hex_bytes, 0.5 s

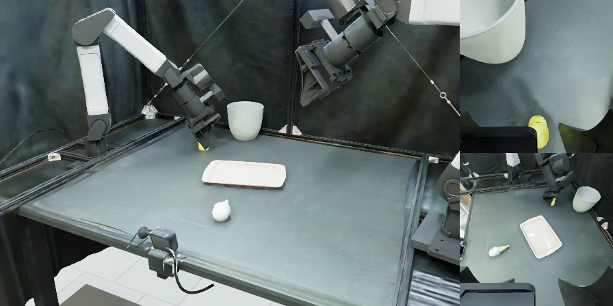R 188 235 912, -57 67 46, 62 0 78, 74. L -89 471 1271, 52 84 14, 24 0 -97, 73. Camera 495, 0 37 93, 100 0 0

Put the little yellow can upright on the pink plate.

8008008008008008000007FA7FF8067FD8027F0C34
